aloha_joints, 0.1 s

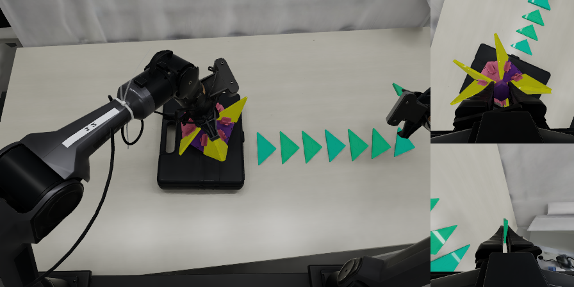R joints -40 111 -59 -76 -34 -26, 437 -517 140, 87 -3 -50, 48 -24 84, 4. L joints -39 117 -98 -6 56 33, 370 -18 155, 23 -27 -93, -92 -38 -12, 26. Camera -4 2 762, 44 -5 -90, -3 -100 4
[-0.675, 2.039, -1.713, -0.099, 0.979, 0.569, 0.26, -0.703, 1.937, -1.038, -1.321, -0.592, -0.456, 0.04]

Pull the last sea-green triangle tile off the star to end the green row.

[-0.635, 2.109, -1.764, -0.177, 1.048, 0.553, 0.00, -0.869, 2.072, -1.162, -1.497, -0.610, -0.425, 0.00]
